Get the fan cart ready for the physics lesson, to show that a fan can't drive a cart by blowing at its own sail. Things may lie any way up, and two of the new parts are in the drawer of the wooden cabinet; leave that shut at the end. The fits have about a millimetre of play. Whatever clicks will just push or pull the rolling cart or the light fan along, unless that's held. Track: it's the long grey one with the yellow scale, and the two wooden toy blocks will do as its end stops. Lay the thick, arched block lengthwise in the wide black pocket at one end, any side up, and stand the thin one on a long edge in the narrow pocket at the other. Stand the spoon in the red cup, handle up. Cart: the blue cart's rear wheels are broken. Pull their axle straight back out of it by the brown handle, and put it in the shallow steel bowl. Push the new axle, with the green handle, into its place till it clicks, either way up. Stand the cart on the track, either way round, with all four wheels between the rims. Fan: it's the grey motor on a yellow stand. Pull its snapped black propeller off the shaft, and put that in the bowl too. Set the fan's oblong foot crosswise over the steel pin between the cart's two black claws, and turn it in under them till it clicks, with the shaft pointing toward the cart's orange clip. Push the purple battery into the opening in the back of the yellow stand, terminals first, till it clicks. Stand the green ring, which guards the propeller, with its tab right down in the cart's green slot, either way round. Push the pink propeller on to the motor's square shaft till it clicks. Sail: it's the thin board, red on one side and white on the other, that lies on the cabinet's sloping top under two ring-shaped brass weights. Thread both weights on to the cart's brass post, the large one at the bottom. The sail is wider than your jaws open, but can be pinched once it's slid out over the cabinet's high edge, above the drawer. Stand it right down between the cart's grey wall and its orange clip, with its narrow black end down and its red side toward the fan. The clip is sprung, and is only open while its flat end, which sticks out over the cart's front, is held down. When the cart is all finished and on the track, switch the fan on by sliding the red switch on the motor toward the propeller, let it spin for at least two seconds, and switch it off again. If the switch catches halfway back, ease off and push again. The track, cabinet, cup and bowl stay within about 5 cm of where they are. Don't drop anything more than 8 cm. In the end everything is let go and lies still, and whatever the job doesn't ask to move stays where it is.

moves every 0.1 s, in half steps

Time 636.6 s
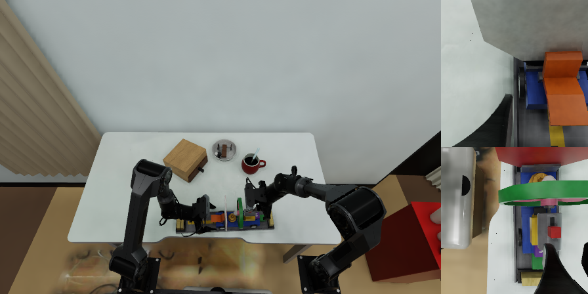C555 R530726331466594500495499600027 L491754330576565503503501400090

hold
hold
L510508501
L518516503
